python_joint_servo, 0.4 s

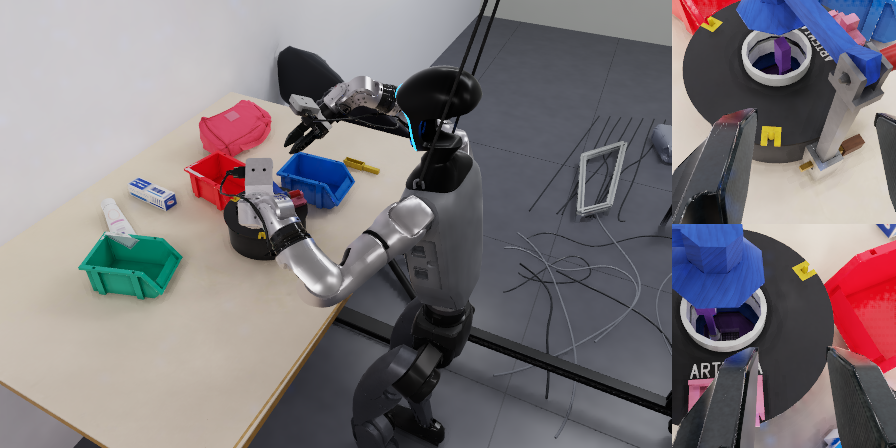R joints -88 -60 45 7 62 56 33, 378 -55 206, 47 66 -59, 85 -53 9, 26. L joints -42 80 1 -13 -62 54 -48, 291 151 218, 47 -73 -50, -84 -54 1, 46. Camera -285 827 881, 40 -66 -64, -85 -52 0
right.servo_j([-1.539, -1.045, 0.793, 0.121, 1.076, 0.973, 0.579])
right.gripper.move(0.026)
left.servo_j([-0.733, 1.398, 0.021, -0.229, -1.082, 0.943, -0.844])
left.gripper.move(0.046)

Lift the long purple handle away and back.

right.gripper.move(0.027)
left.servo_j([-0.724, 1.408, 0.033, -0.219, -1.072, 0.935, -0.851])
left.gripper.move(0.047)
